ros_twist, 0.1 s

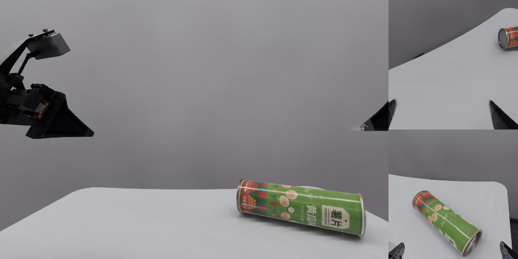R 254 -264 181, 88 28 -39, 28 -96 -5, 88. L 286 186 185, 77 -47 -43, -56 -82 -12, 88. Camera -18 -7 190, 100 2 -3, 2 -100 -1

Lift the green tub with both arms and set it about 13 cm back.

right_twist: {linear: {x: 0.033, y: -0.005, z: -0.056}, angular: {x: -0.37, y: 0.26, z: 0.45}}
right_gripper: {position: 0.088}
left_twist: {linear: {x: 0.087, y: -0.169, z: -0.011}, angular: {x: 0.29, y: -0.01, z: -0.93}}
left_gripper: {position: 0.088}
